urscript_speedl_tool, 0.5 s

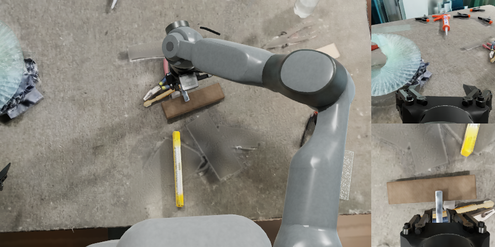R -8 1260 398, 0 100 0, -95 0 -31, 30. L -483 1095 159, 28 59 76, 94 0 -35, 89. Camera 1311, 0 97 22, 100 0 0

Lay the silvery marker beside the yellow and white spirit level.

speedl(in_tool([-0.001, -0.001, 0.004, 0.00, -0.01, 0.00]), a=5) # right
rq_move(255) # right
speedl(in_tool([0.000, 0.000, 0.000, 0.00, 0.00, 0.00]), a=5) # left
rq_move(0) # left
